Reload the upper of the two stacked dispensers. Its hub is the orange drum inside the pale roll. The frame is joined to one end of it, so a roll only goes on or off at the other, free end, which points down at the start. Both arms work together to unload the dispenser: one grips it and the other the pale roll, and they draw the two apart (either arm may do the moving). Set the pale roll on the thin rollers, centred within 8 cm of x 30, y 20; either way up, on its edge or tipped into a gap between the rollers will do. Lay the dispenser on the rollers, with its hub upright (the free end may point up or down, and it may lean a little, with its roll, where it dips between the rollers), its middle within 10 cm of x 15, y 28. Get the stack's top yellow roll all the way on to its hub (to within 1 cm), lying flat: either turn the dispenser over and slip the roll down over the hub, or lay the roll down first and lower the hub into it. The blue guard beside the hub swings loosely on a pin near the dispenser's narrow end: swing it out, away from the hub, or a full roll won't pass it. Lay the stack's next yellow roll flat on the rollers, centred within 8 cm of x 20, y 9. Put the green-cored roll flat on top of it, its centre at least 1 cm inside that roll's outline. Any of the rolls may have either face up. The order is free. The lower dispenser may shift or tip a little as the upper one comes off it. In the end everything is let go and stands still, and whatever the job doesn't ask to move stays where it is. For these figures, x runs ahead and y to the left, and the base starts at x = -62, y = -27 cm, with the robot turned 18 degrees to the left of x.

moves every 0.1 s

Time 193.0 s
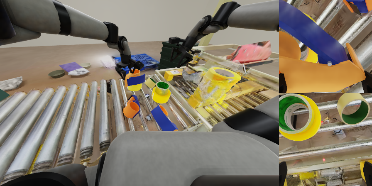C544 R559551371463593494485500599090e603502286 L486571365502600499445500417081e448496286

L498504499
L497505499
L496505499
L496504499
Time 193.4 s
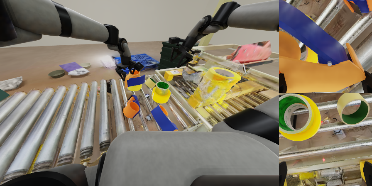C544 R559551371463593494485500599090e603502286 L486573364502600499445500417081e448496286

L496504499
L496504499
L496502499
L497500499
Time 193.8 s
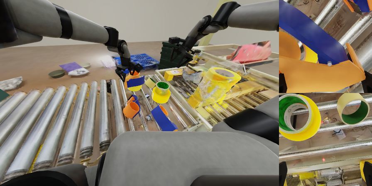C544 R559551371463593494485500599090e603502286 L486575364502600499445500417081e448496286

L498499500
L498499500
L498499500
L498499500
L498499500
hold
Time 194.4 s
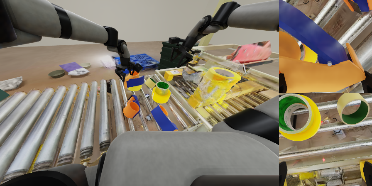C544 R559551371463593494485500599090e603502286 L485575364502600499445500417081e448497286

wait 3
L499501500
L499503500
L499504500
L499502500
L500502500
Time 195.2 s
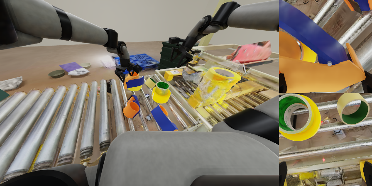C544 R559551371463593494485500599090e603502286 L485576364502600499445500417081e448497286

L500503500
L500505499
L501505499
L501505500
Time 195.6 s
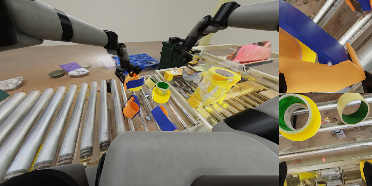C544 R559551371463593494485500599090e603502286 L484578364503600499445501417081e447498286

L501505500
L501505500
L501505499
L501505499
